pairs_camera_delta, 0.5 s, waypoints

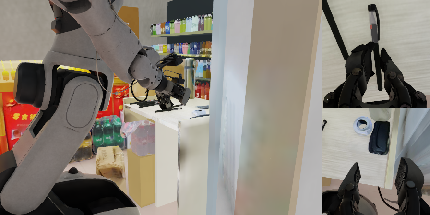R 75 -40 936, 66 34 67, 67 15 -73, 59. L 35 5 1172, 37 86 34, 39 19 -90, 7. Camera 265, 0 -98 -21

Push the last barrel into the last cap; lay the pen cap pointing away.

R: position x=+0 y=+0 z=+0 grip=+1 | L: position x=+2 y=-1 z=+1 grip=+12
